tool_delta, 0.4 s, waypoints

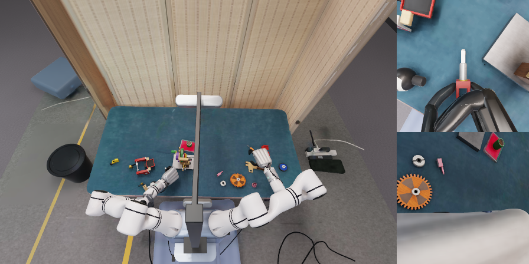R 318 1091 525, -57 77 27, -23 -47 85, 34, tips -25 94 124, -43 121 147, -35 73 84, -48 74 69, -61 80 56. L -178 1254 479, -9 98 17, 85 -1 53, 22, tips 26 92 113, 52 116 136, 44 73 82, 57 75 69, 70 80 55. Camera 1303, 1 84 54, 100 -1 0

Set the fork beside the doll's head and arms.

R500500500500500500506t500500500i500499500 L547500513504501485478t500500500i500500500
